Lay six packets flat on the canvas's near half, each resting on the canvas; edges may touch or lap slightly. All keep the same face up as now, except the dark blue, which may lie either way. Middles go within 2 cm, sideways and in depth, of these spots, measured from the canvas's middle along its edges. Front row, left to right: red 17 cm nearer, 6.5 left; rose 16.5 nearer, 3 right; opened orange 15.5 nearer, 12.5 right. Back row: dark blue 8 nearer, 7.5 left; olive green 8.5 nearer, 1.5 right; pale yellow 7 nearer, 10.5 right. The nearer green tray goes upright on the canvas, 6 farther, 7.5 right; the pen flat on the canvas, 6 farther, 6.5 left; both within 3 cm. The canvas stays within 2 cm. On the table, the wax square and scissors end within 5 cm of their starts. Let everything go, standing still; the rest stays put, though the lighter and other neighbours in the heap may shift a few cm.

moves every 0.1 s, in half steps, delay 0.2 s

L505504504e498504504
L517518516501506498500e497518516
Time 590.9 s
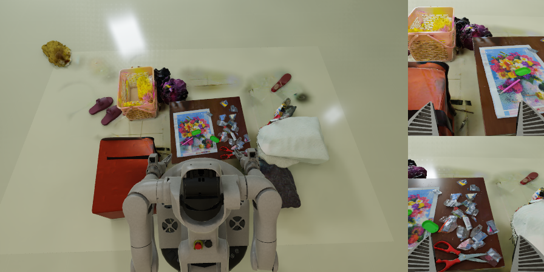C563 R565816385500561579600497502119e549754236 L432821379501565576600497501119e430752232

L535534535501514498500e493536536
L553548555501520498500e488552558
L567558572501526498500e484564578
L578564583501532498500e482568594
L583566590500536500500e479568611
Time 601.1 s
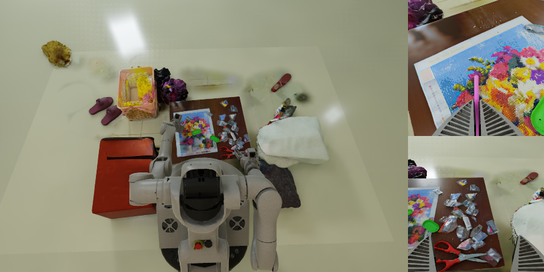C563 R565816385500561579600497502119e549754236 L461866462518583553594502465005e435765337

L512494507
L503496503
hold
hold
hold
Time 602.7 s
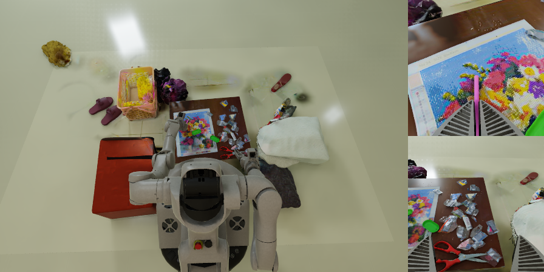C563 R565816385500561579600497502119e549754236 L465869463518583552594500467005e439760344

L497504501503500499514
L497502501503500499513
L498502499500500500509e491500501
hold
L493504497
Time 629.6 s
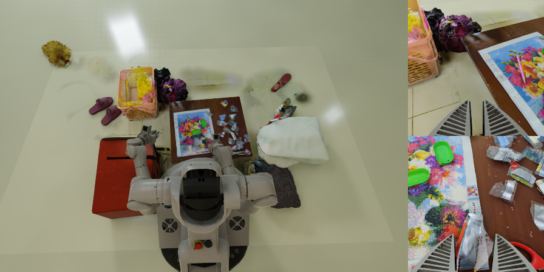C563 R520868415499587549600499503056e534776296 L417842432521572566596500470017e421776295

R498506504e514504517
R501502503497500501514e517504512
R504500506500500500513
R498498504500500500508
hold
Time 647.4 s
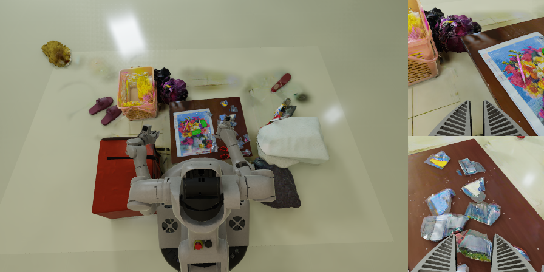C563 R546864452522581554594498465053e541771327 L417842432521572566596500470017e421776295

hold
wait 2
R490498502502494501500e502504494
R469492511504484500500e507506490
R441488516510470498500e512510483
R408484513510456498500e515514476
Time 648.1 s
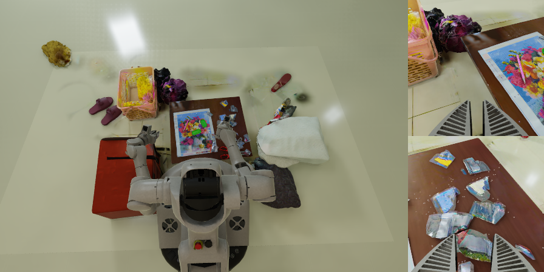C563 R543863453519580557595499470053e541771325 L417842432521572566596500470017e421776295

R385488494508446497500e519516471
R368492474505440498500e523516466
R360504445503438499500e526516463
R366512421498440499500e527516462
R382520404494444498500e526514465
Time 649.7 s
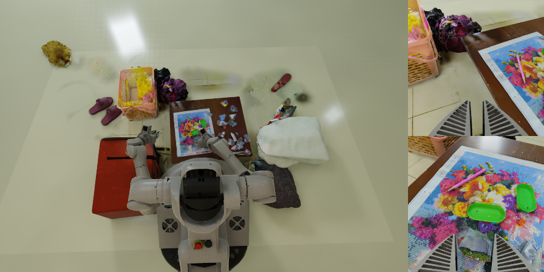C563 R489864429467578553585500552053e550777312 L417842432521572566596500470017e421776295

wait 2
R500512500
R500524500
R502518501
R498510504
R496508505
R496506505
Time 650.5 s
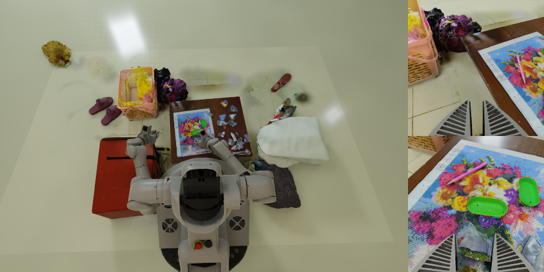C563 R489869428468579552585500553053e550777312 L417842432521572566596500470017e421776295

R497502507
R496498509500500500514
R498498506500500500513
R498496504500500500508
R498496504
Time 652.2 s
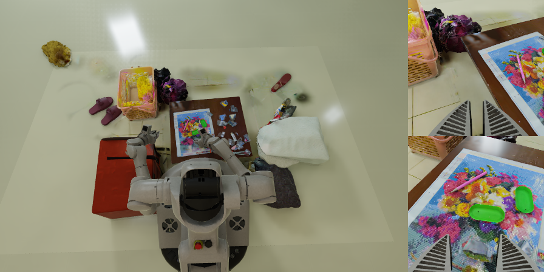C563 R489860428467579553585499553070e551777310 L417842432521572566596500470017e421776295

hold
hold
hold
hold
hold
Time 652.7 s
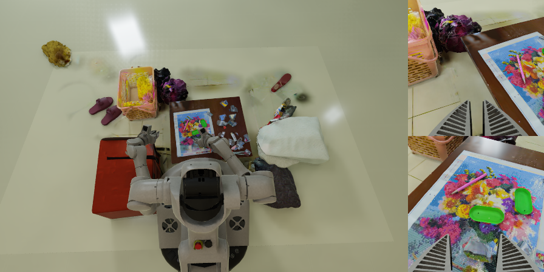C563 R489859428467579553585500553070e551777310 L417842432521572566596500470017e421776295

hold
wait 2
R506502502e500500500
R526506511501502503500e507500499
R552512520e519502497
R581518528503500503500e530502495
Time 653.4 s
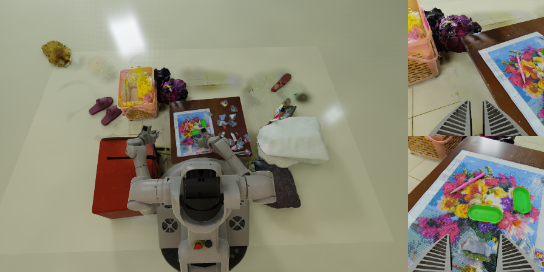C563 R491859428467578553585501552070e553777310 L417842432521572566596500470017e421776295

R602520530505498504500e537502494
R624520525506496502500e545500491
R638520513504494502500e550498491
R649518503503490499500e554496490
R651514486500486496500e556494491
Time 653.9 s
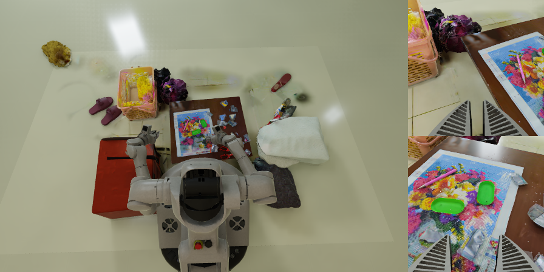C563 R514862435464575555585503553070e560777309 L417842432521572566596500470017e421776295

R652510469499482493500e557492489
R646510453497480492500e554490486
R635510442493480491500e549490486
R618508437491482490500e544488488
R599504440493484491500e537490490
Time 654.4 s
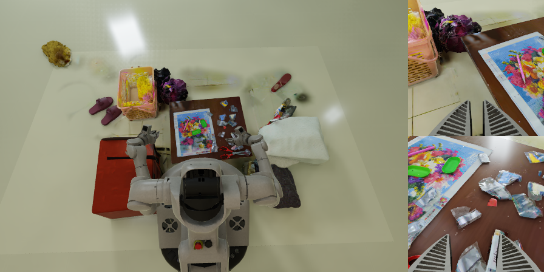C563 R555863428459578548576500565070e574775307 L417842432521572566596500470017e421776295

R574504449492486492500e527492492
R545506465493492495500e517494496
R519504486e507498499
R505504493
R502504496
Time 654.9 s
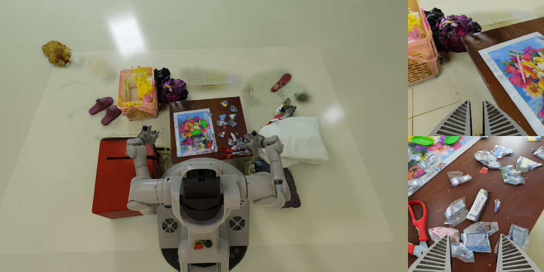C563 R571863419459582541571500571070e581774305 L417842432521572566596500470017e421776295

R502502496
R502502496
R502502496
R502502496
hold
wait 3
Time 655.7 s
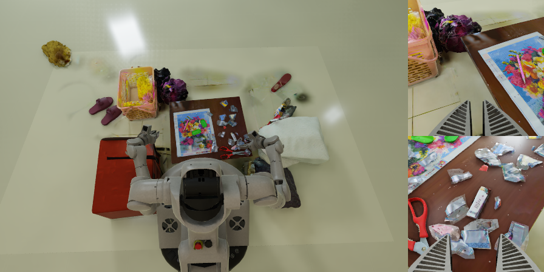C563 R571864418459582540571500571070e581774305 L417842432521572566596500470017e421776295

R492506508499500497495
R487512516497502497495
R479514524495504496494
R487508521497502497494
R488510519497502497494
R489520515495500496494
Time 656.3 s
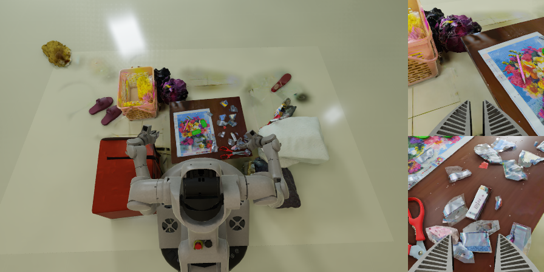C563 R569866421462584539571500570061e579774308 L417842432521572566596500470017e421776295

R489518511497500497494
R496512509499502497500
R496510505498500499500
R494510504496500498500
R493504506498500499495
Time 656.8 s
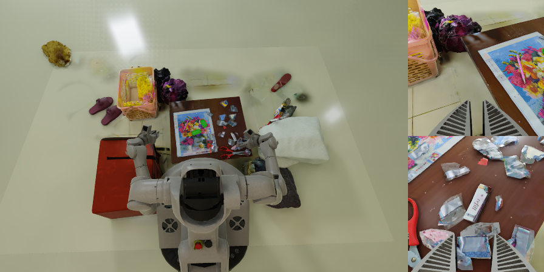C563 R569870422464586536571500570053e577774311 L417842432521572566596500470017e421776295

R494500504500500500495
R495500502500500500494
R495500502500500500494
R495500502500500500495
R495502502500500500495
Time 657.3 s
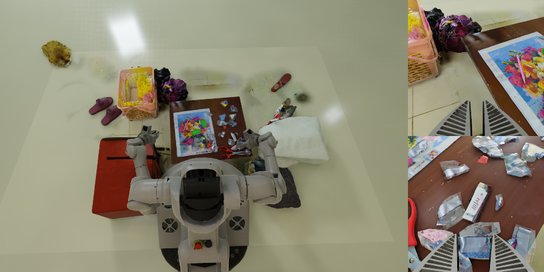C563 R568870422465586536571500570048e577774312 L417842432521572566596500470017e421776295

R496492500501500503494
R497480501505500504495
R498472499506500507495
R495472496508500508507
R497474497508500508500
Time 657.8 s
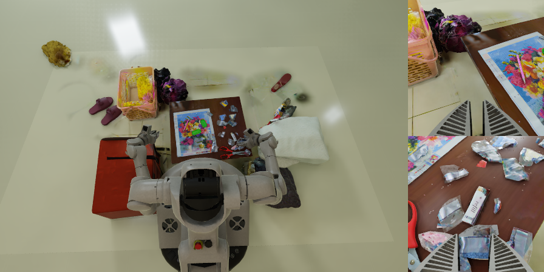C563 R568867423463585538571499570045e577774311 L417842432521572566596500470017e421776295

R498474495505500509500
R497472497505500509500
R496472498506500507500
R495486496505500504500
R497496497
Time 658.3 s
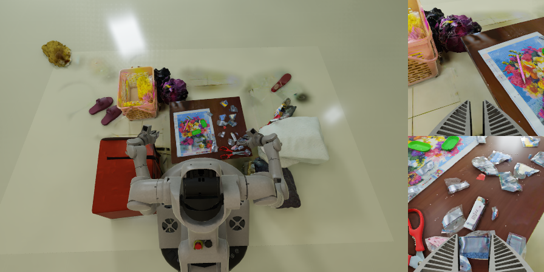C563 R568860423459580543572499570045e579774307 L417842432521572566596500470017e421776295

Re510496498
R497498501
hold
R494502498
R494500499
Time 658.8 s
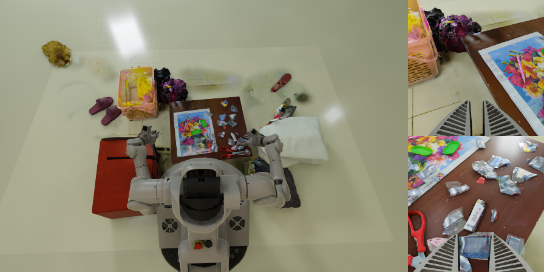C563 R569859423458580544571499570045e581774305 L417842432521572566596500470017e421776295

R494500499
hold
hold
R486502503499500502500e498500506
R451506514499498506500e489502515
R402508530500496511500e477504529
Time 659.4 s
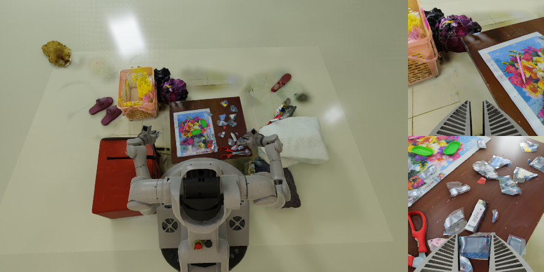C563 R567860422458580543571500570045e579774306 L417842432521572566596500470017e421776295

R357506546499496513500e462506543
R322502550498494514500e451504553
R297496548499492513500e444500559
R284490543500490511500e440496564
R282486531499486506500e439490567
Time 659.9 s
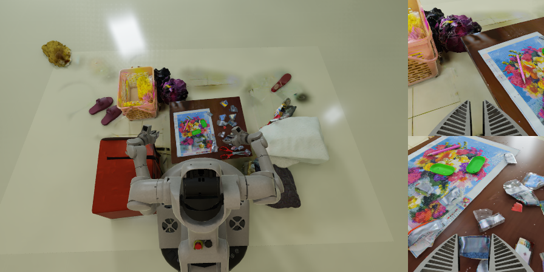C563 R530864429448576539567508574045e571774315 L417842432521572566596500470017e421776295

R296484520497484501500e440484570
R316484509500484496500e442478569
R346484504502484490500e447476562
R377488498504484484500e454474557
R407490499507486483500e459474550
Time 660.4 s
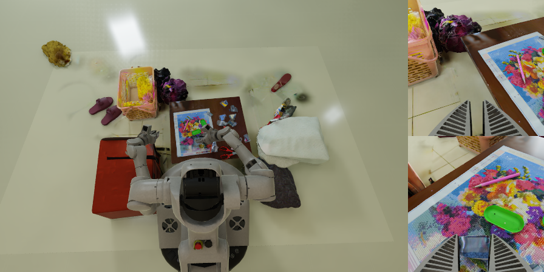C563 R484865428444577529557510582045e559772327 L417842432521572566596500470017e421776295

R436492503506488485500e468476541
R460492507505492487500e475480533
R478490510504496491500e484486522
R490492509e493492510
R497494507
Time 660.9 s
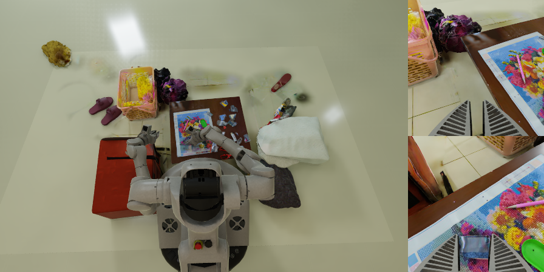C563 R466865425451583526548500588045e551767337 L417842432521572566596500470017e421776295

R498496506
R498496504
R498498504
R498498504
R497496503
R497496503
R497496503
R497496503
R497496503
R497496503
R497496503
R497496503
R497496503
hold
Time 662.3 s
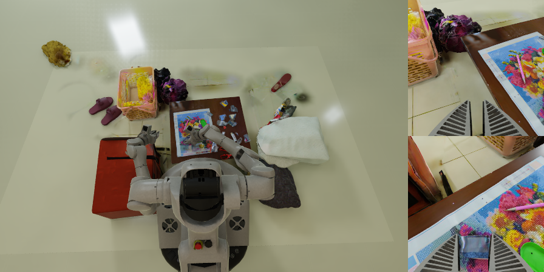C563 R465864426452584526548500588045e550766338 L417842432521572566596500470017e421776295

hold
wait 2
R501514498499500497500
R500524500496500494500
R499516502
R496508505
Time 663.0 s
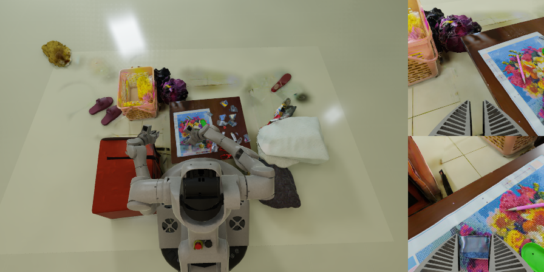C563 R466867426454585525548500588045e548766338 L417842432521572566596500470017e421776295

R499514502499498497500
R502512501
R500504504
R501502503503500499514
R501502503503500499513
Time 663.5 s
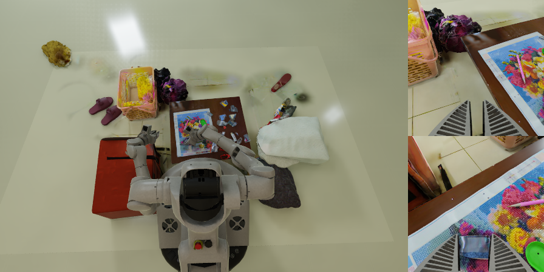C563 R465869426455586524548501588045e545764340 L417842432521572566596500470017e421776295

R502502501500500500508
R505506498
R503504499
hold
R503490499502498501500
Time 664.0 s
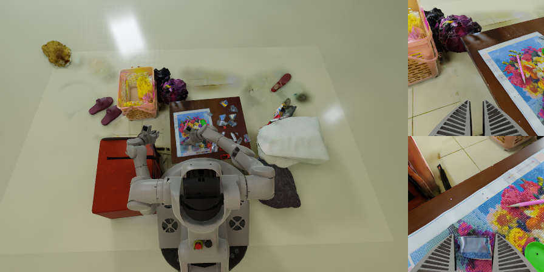C563 R465869426455586525548500588057e545765340 L417842432521572566596500470017e421776295

R503478497503498503500
R511476494502500505507
R516478494504502506507
R517478492503502508500
R517480490503502508500
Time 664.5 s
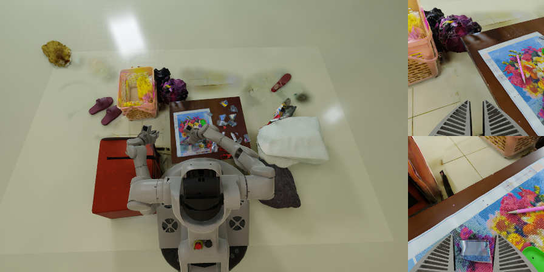C563 R464864426452584526547499588061e549766338 L417842432521572566596500470017e421776295

R516490494
R513500495
R509504499
R507504499
R505504498
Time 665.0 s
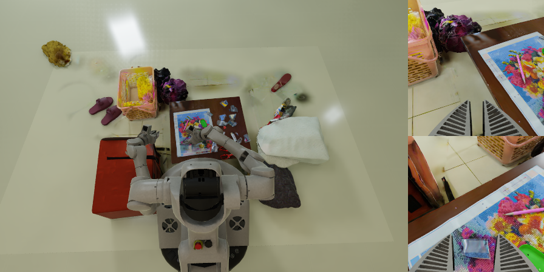C563 R466860425448581528547499588063e556768335 L417842432521572566596500470017e421776295

R504504500
R506502501
R506502501
R504502500
R504502500
R504502500
R504502500
R504502500
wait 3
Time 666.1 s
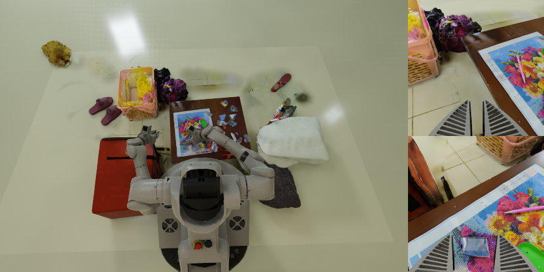C563 R467860425449581528548499588063e556768335 L417842432521572566596500470017e421776295

hold
R505500504499502502500e501500498
R522498514498506504500e505504493
R547500522496512505500e512508488
R577504533495520507500e518510479
R607508539494526508500e525514472
R641516536495528507500e531516463
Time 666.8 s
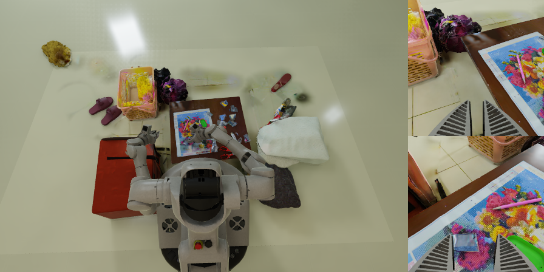C563 R474859430448580531554503584063e558769333 L417842432521572566596500470017e421776295

R671520532496532505500e535516458
R695524522495534502500e539516454
R716528509496534500500e544512453
R728526495494534498500e545510452
R730524481495532496500e545508452
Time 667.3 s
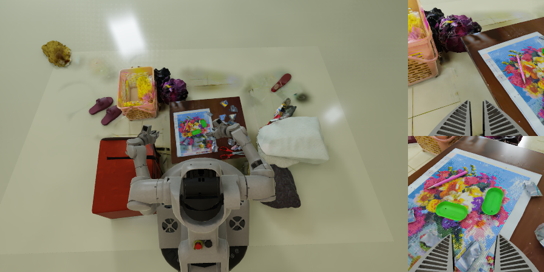C563 R521861442455578544578510562063e567772324 L417842432521572566596500470017e421776295

R718518467496530494500e544504453
R700512459497526492500e539502454
R670506459498520490500e534500462
R627504463499514493500e526500470
R575504473500508496500e515500480
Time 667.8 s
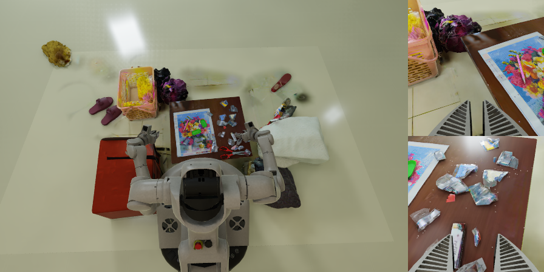C563 R574863437472581552592507539063e576773315 L417842432521572566596500470017e421776295

R527504488e506500492
R503502497
hold
hold
hold
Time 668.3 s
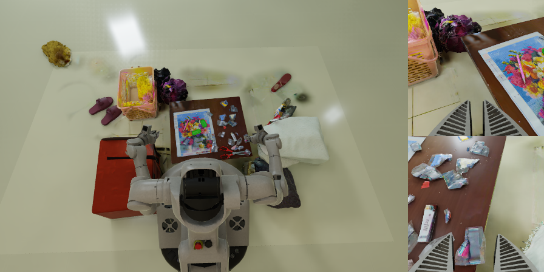C563 R584863433475581553593505535063e579773312 L417842432521572566596500470017e421776295

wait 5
R495510507496500498495
R491518516494502499495
R493514527494504499494
R493514527494504498494
R493514527494502498494
